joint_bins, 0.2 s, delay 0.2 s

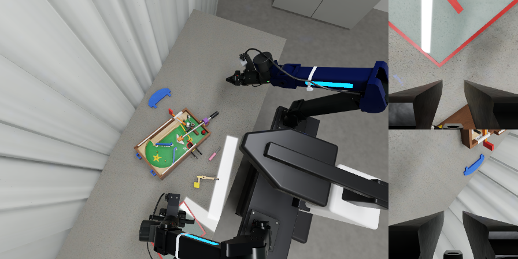R joints -11 63 30 -5 -6 45, 327 -284 218, 77 1 -64, 51 59 62, 28. L joints 19 112 69 -45 13 93, 334 329 108, 7 -20 -98, 96 28 1, 28. Camera 303 190 962, 11 -26 -96, -92 -39 0

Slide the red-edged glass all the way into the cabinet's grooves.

128 128 128 128 128 128 84 160 131 110 155 144 109 85
